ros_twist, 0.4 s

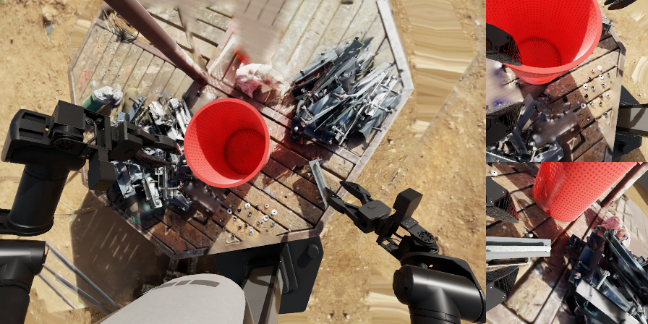R 184 -360 97, 67 45 -59, 10 -84 -53, 59. L 369 62 285, -29 -30 -91, -29 93 -22, 51. Camera 242 -267 850, 11 22 -97, -22 -94 -25

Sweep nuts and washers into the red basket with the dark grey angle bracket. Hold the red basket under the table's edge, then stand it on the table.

right_twist: {linear: {x: -0.010, y: -0.002, z: -0.014}, angular: {x: 0.02, y: 0.03, z: -0.02}}
right_gripper: {position: 0.058}
left_twist: {linear: {x: 0.000, y: -0.037, z: 0.001}, angular: {x: 0.04, y: -0.03, z: -0.17}}
left_gripper: {position: 0.050}
